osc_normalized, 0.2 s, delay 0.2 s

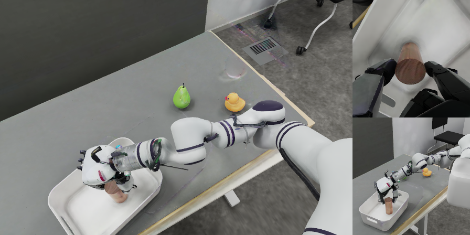R 443 52 84, 0 0 -100, 96 26 0, 44, tips 28 36 154, 28 105 159, 2 70 89, -16 71 84, -36 71 81. Camera 204 180 753, 20 -51 -84, -94 -35 -1

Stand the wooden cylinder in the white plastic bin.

[0.001, 0.005, 0.005, -0.001, -0.012, -0.001, -0.39, 0.006, -0.025, 0.000, 0.003, 0.015, 0.002, 0.000, 0.000, 0.000, 0.000, 0.000, 0.000, 0.000, 0.000, 0.000]
